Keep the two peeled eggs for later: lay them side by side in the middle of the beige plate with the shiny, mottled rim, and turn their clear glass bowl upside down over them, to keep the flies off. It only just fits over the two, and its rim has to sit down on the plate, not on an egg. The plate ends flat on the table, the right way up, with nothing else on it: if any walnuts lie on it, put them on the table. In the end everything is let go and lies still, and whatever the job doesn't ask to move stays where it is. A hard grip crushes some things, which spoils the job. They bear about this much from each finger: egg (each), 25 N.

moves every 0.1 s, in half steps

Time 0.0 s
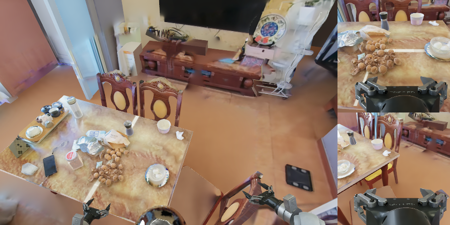C547 R609746341464558573590500544102e615710200 L410781331516557580597505477102e416734183

L516502512497496497495
L532506522494492492495
L553502537492492488486e463530535
L560504542489490487489e387478546
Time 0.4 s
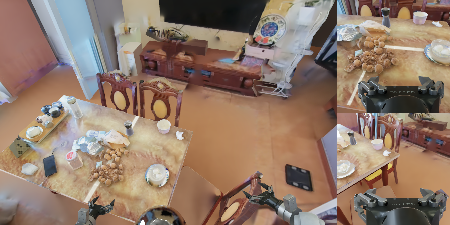C547 R609746341464558573590500544102e615710200 L416782336514561578599497485092e411738188

L561504540488492489493
L560512532486494489487
L561510537489492487488
L562508541488490489492
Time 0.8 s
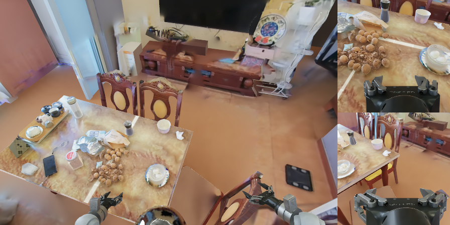C547 R609746341464558573590500544102e615710200 L428784344514567573599487494077e388735203

L541504526493494494500e440500573
L539502525494496492489
L550510532488490489489
L560506544491488488492e481554612
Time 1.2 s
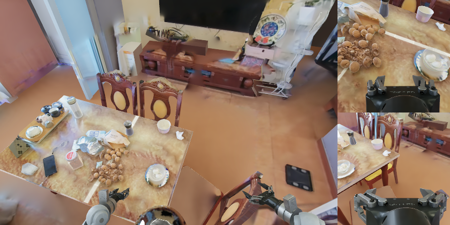C547 R609746341464558573590500544102e615710200 L438785351514571569598479502067e381743221

L539502527494494492500e468506579
L533506526493494494488
L547510537490490490489
L562508545489488485492e514550608
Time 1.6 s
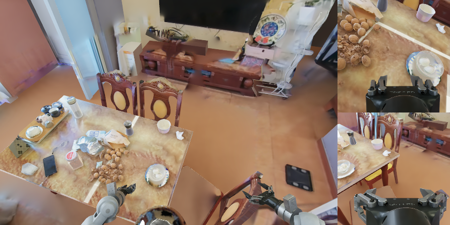C547 R609746341464558573590500544102e615710200 L447786357515574565596472510056e381751238

L535504528494494492500e487504577
L531508527493494494488
L547512535488488489489
L560510544487488485492e536536596
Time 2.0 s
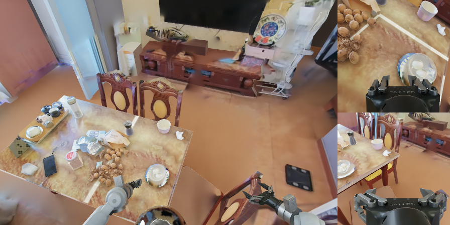C547 R609746341464558573590500544102e615710200 L457788364517577561592466518045e385757254

L535506528492494492500e497494569
L520512527493494496485
L527516527491492494486
L531514527494492492490e511502550
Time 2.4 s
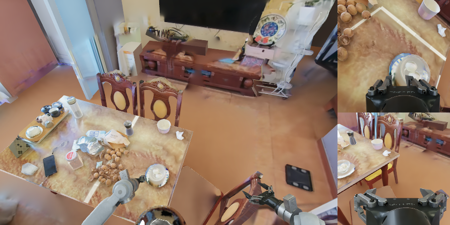C547 R609746341464558573590500544102e615710200 L463789369518580557589462525031e389759266

L524512522495492495500e496488544
L516512518495496497500
L510510510497498497500
L504510509497496497500
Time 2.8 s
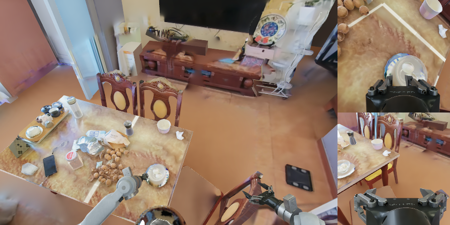C547 R609746341464558573590500544102e615710200 L466791372519581556587460529030e389758272

L506510510e490486518
L504512509497498497500e485482519
L500510508
L503512507498496498500
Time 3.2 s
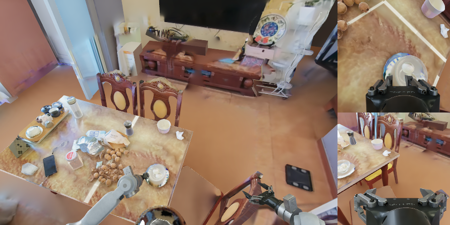C547 R609746341464558573590500544102e615710200 L467793374519582554586459530030e388757274

L506510510
L505508505498498498500e490486516
L502506502e487484513
L495500503
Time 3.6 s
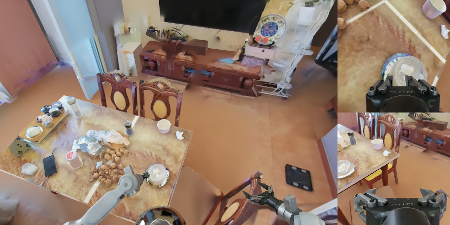C547 R609746341464558573590500544102e615710200 L468794375520582554585458532030e387756276

hold
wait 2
L502514509
L503528515
L505538515
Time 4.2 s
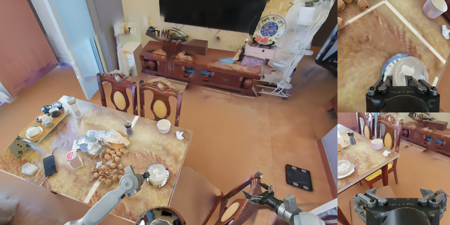C547 R609746341464558573590500544102e615710200 L468797377519581555585458532030e388756276

L505536513
L504532509
L503528507e500498508
L503522505e500496510
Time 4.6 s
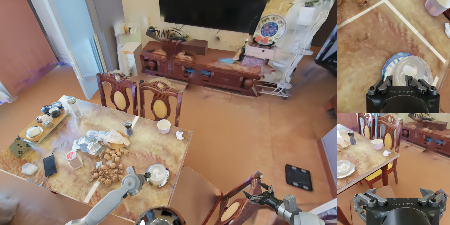C547 R609746341464558573590500544102e615710200 L469803379520582554585458532030e389757277

L501514506
L501512506
L503512505
L503512505
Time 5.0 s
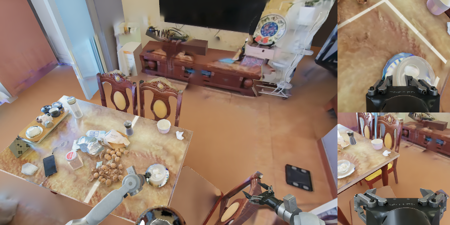C547 R609746341464558573590500544102e615710200 L469806380519582554585458532030e389757277

L503512505
L503510503
L502506500498500502470
L502502500498500500470
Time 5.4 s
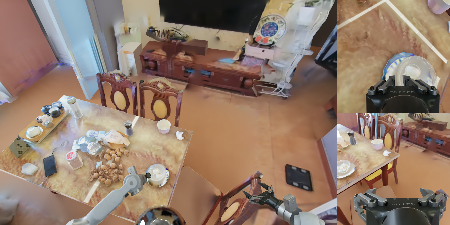C547 R609746341464558573590500544102e615710200 L470807381519582554585459533011e390757278

L502500500500500500481
hold
hold
hold
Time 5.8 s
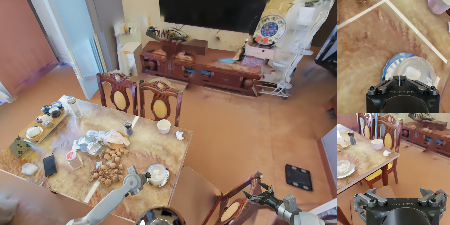C547 R609746341464558573590500544102e615710200 L470807381519582554585459533003e390757278

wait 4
L500486500
L500472500
L497448514
L493430529502502498497
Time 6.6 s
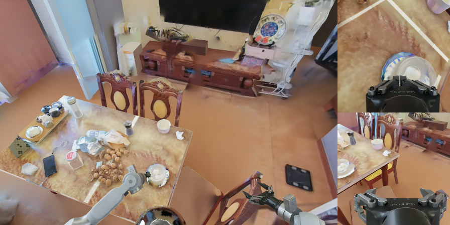C547 R609746341464558573590500544102e615710200 L470802381519583552585460533003e390757280

L484446554504508499497
L476470570504514499497
L472488559502508500497
L472492561502508500497
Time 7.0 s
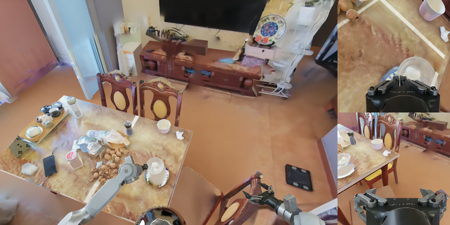C547 R609746341464558573590500544102e615710200 L466797391524582552588459525003e389753286

L479496567500514500497e484460542
L476496560500508500497e480456541
L470498559502508500497
L475500564500514500497
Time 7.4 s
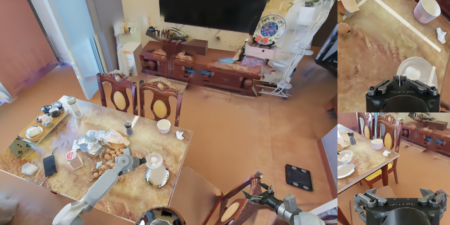C547 R609746341464558573590500544102e615710200 L463797403529582549590459516003e387746294

L475498558500510500497e493462539
L474496560502508500497e491454541
L473498566500512500497
L473498557500510500497
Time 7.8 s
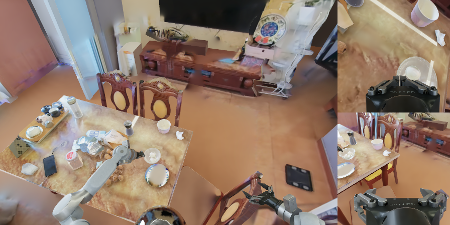C547 R609746341464558573590500544102e615710200 L459797414533582546591459508003e387737303

L472504559502508500497e486416552
L475512558500510500497
L465512556500508502497
L473518539e505448534
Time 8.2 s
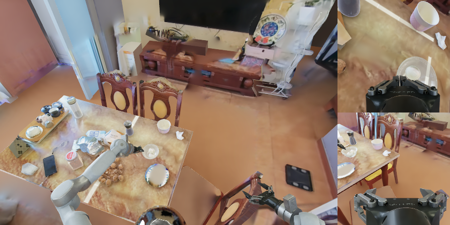C547 R609746341464558573590500544102e615710200 L456800424537582544591458501003e386724312

L485526521
L493524513
L495516511
L497510512e503476513
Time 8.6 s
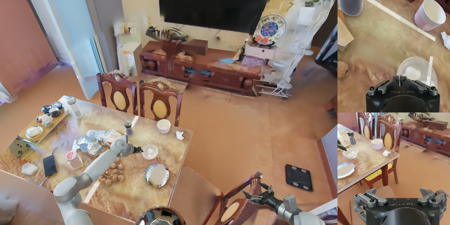C547 R609746341464558573590500544102e615710200 L454805426536582543591459502003e388722315

L498504508e499466514
L496498507
L498500508
L499506506
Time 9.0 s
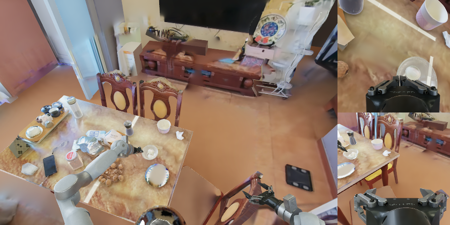C547 R609746341464558573590500544102e615710200 L454807426536583543591459501003e388718316

L501508504e502478511
L501506504e501472513
L497502505
L495500503
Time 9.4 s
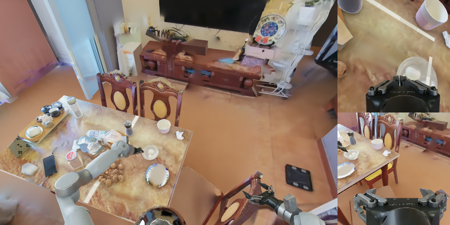C547 R609746341464558573590500544102e615710200 L455808426537582544591458501003e388715318

L496500501
L496500501
L496500501
L496500501
L496500501
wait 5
L500500500500500500527
L500500500500500500527
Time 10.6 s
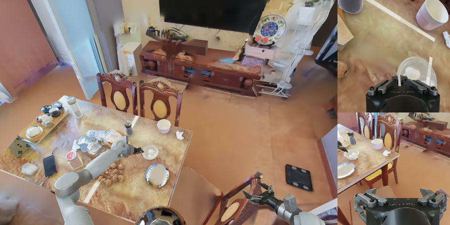C547 R609746341464558573590500544102e615710200 L454808427537582544591458501015e388715318

L500500500500500500521
L500500500500500500506
hold
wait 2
L498482498500506510505
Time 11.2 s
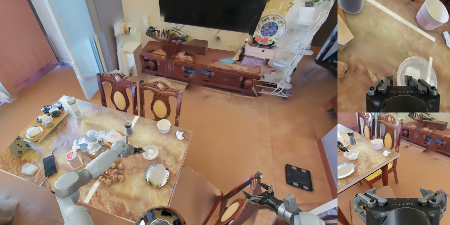C547 R609746341464558573590500544102e615710200 L454808426536583543592460501029e388714318

L495466495500512518505
L501446494501516523510
L503444488500518529507e507436522
L529460490500520529510e529438535
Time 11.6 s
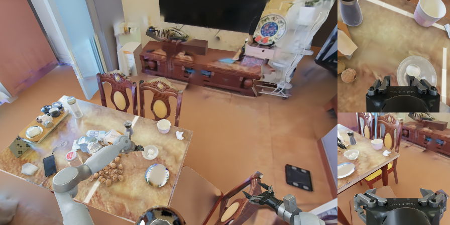C547 R609746341464558573590500544102e615710200 L453799425524588540597477492039e390706321

L550478495500520529507
L539498492498512518505
L530504496499510514512e537466529
L522508501498508516511e542460530
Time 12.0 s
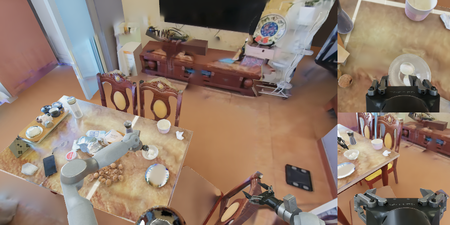C547 R609746341464558573590500544102e615710200 L460798424515591538598491483051e397699328

L533504501499510514507
L522504503501508513500
L508504502500504508500
L513502499499504506500e531464517
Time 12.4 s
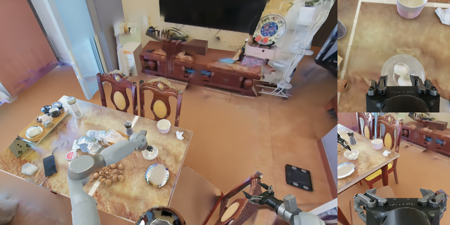C547 R609746341464558573590500544102e615710200 L464799424510592537598498478055e404696332

L510502500500504508500e535454518
L511500505502504509500
L512504501499504506500
L510504500499504506500e534474514
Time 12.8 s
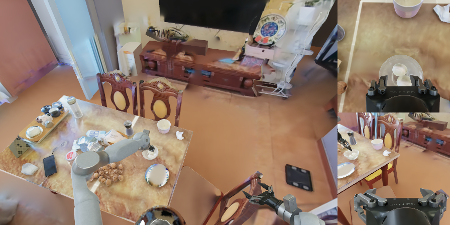C547 R609746341464558573590500544102e615710200 L467799425507593536597502476055e409690335

L512502501500504508500e538466515
L506498501501504506500
hold
hold
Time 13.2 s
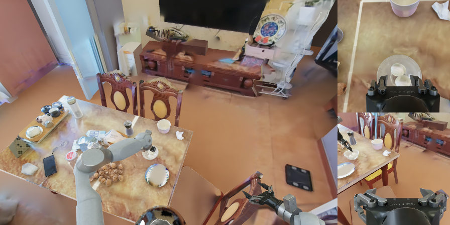C547 R609746341464558573590500544102e615710200 L468799425505593536596505474055e414687336

hold
hold
L502516509500496498500
L503532515500494498500
L505544515
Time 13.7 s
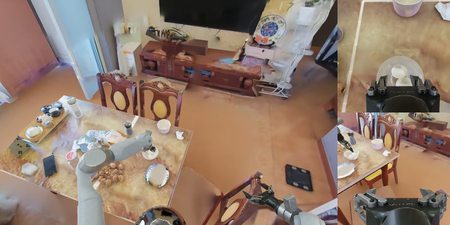C547 R609746341464558573590500544102e615710200 L468803427505593537597505476055e415689337

L507538514498498498500e532512511
L501530515e530506511
L497522514
L499516512
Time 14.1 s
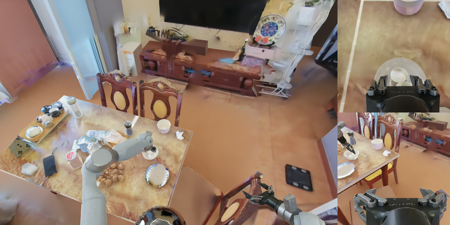C547 R609746341464558573590500544102e615710200 L468809430505593536597504477055e420692339

L503518505
L503516503
L502516502e518498504
L503514505e520498504
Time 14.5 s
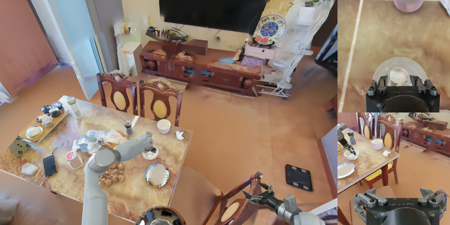C547 R609746341464558573590500544102e615710200 L469812430505593536597503477055e423693339

L501510506
L501508506
L502510500500498500495
L504506499500498500495
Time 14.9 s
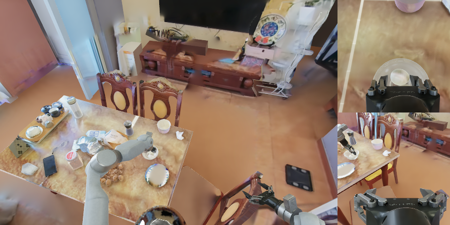C547 R609746341464558573590500544102e615710200 L468813431505593536597504478053e424694340

L504502499500500500490
L502502498500500500490
L502502498500500500490
L504502499500500500492
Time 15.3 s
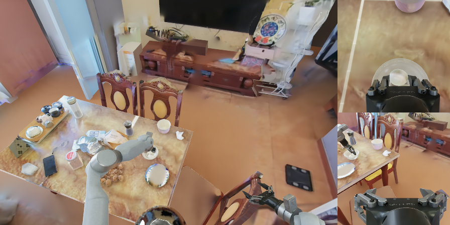C547 R609746341464558573590500544102e615710200 L469813431505593536597504478045e424694340

L502502498500500500493
L502502498500500500495
L502502498500500500505
hold
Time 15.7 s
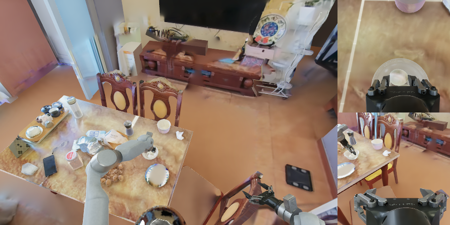C547 R609746341464558573590500544102e615710200 L469813431505593537597504478044e424693340

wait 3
L500482498
L501464496
L499430496
L499404496
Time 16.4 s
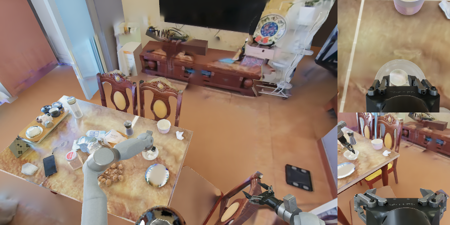C547 R609746341464558573590500544102e615710200 L469805429504593536597504478044e421688339

L515408471
L530426441
L538466424
L539492429
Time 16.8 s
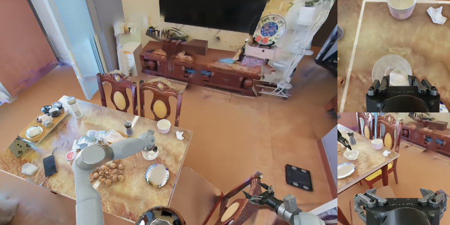C547 R609746341464558573590500544102e615710200 L474794419504593537598504478044e416678336

L534504432
L531502435
L531502437
L531506437
